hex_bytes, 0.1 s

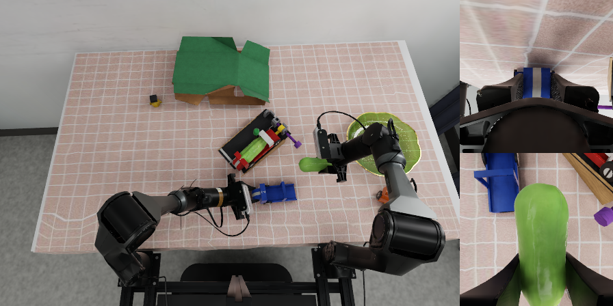R 268 813 283, -35 94 1, -7 -4 100, 39. L 58 884 204, 80 57 16, -19 0 98, 33. Camera 915, -2 93 37, 100 2 0

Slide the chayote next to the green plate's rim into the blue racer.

8187F881781D8057D8FFF7E48087FB7F47CB801FFF
